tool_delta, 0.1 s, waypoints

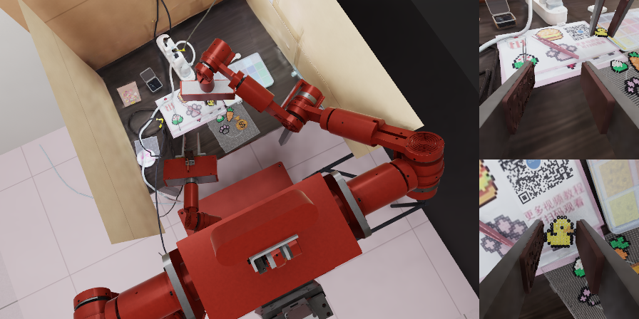R -99 1096 396, -3 100 9, 100 2 4, 26. L -160 1075 261, -8 43 90, 100 -1 10, 38. Camera 1142, 0 99 17, 100 0 0

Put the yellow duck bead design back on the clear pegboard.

R493551497504500461498 L501500500500500500499
